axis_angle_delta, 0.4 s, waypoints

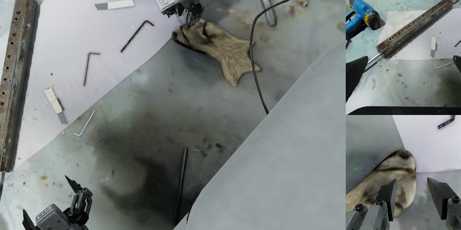R 385 -290 45, -5 17 -99, 94 -34 -10, 41. L 306 217 246, 81 -11 -57, -14 -99 -2, 101. Camera 119 49 1209, 11 -12 -99, -74 -67 0

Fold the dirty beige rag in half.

right position: 0.2 -0.1 -1.3; rotation: -0.65 -0.62 -0.44 0.1; gripper: 4.1
